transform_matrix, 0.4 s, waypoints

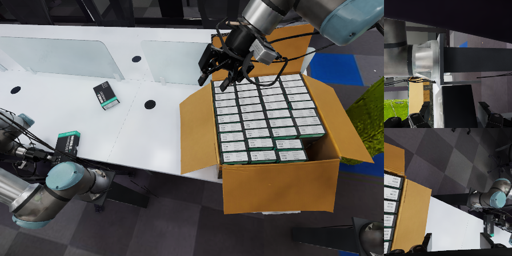R 278 68 505, -28 50 -82, -32 76 57, 71. L 84 880 20, -5 -98 -21, 1 21 -98, 71. Camera -62 20 879, 46 18 -87, 19 -98 -10
right matrix: -0.906 -0.321 -0.275 0.278 -0.420 0.757 0.501 0.068 0.048 0.570 -0.821 0.505; gripper: 0.071
left matrix: -0.999 0.012 -0.046 0.084 0.047 0.205 -0.978 0.880 -0.002 -0.979 -0.205 0.020; gripper: 0.071

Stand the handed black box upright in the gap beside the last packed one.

left matrix: -0.999 0.012 -0.045 0.085 0.046 0.205 -0.978 0.879 -0.002 -0.979 -0.205 0.021; gripper: 0.030
